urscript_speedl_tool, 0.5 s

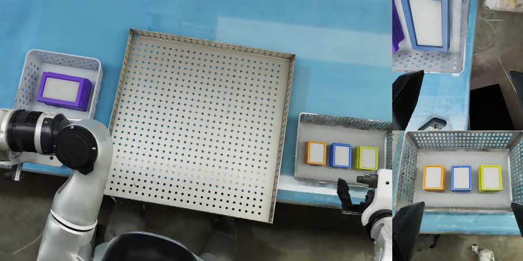R 330 827 54, 4 78 62, 100 3 -9, 85. L -335 805 113, -19 98 3, -14 0 -99, 83. Camera 966, 0 98 19, 100 0 0

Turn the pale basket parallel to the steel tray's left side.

speedl(in_tool([0.000, 0.000, 0.000, 0.00, 0.00, 0.00]), a=5) # right
rq_move(0) # right
speedl(in_tool([0.001, 0.003, -0.003, -0.01, 0.00, 0.00]), a=5) # left
rq_move(1) # left
